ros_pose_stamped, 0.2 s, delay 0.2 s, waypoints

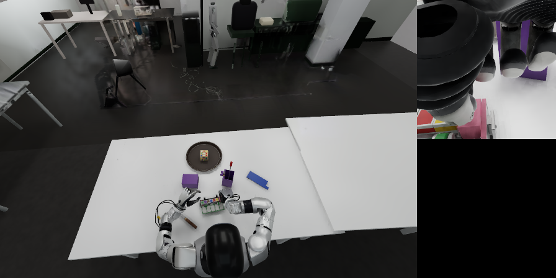R 299 -35 50, 0 27 -96, -100 -8 -2, 0, tips -3 -91 125, -6 -105 125, 4 -79 86, 19 -84 84, 33 -87 74. L 287 87 152, 23 -94 -26, 53 -10 84, 29, tips -12 76 135, -14 118 134, -1 79 85, 14 83 83, 28 83 77. Camera -73 42 1062, 64 -2 -77, -6 -100 -2
right_pose: {position: {x: 0.2990, y: -0.0346, z: 0.0497}, orientation: {x: -0.729, y: 0.670, z: 0.095, w: 0.100}}
right_gripper: {position: 0.0000}
right_thumb: {thumb_x: -0.0031, thumb_y: -0.0915, thumb_z: 0.1255}
right_index: {index_x: -0.0063, index_y: -0.1049, index_z: 0.1250}
right_middle: {middle_x: 0.0038, middle_y: -0.0794, middle_z: 0.0859}
right_ring: {ring_x: 0.0186, ring_y: -0.0836, ring_z: 0.0837}
right_little: {little_x: 0.0333, little_y: -0.0874, little_z: 0.0737}
left_pose: {position: {x: 0.2867, y: 0.0868, z: 0.1520}, orientation: {x: 0.738, y: 0.293, z: -0.084, w: 0.602}}
left_gripper: {position: 0.0289}
left_thumb: {thumb_x: -0.0122, thumb_y: 0.0756, thumb_z: 0.1348}
left_index: {index_x: -0.0139, index_y: 0.1175, index_z: 0.1342}
left_middle: {middle_x: -0.0010, middle_y: 0.0792, middle_z: 0.0851}
left_ring: {ring_x: 0.0139, ring_y: 0.0826, ring_z: 0.0832}
left_little: {little_x: 0.0283, little_y: 0.0828, little_z: 0.0767}

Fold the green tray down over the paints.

right_pose: {position: {x: 0.2988, y: -0.0343, z: 0.0499}, orientation: {x: -0.728, y: 0.671, z: 0.096, w: 0.105}}
right_index: {index_x: -0.0063, index_y: -0.1048, index_z: 0.1250}
right_middle: {middle_x: 0.0038, middle_y: -0.0794, middle_z: 0.0860}
right_ring: {ring_x: 0.0186, ring_y: -0.0836, ring_z: 0.0839}
left_pose: {position: {x: 0.2870, y: 0.0867, z: 0.1519}, orientation: {x: 0.738, y: 0.293, z: -0.084, w: 0.602}}
left_gripper: {position: 0.0327}
left_thumb: {thumb_x: -0.0118, thumb_y: 0.0767, thumb_z: 0.1344}
left_index: {index_x: -0.0136, index_y: 0.1163, index_z: 0.1339}
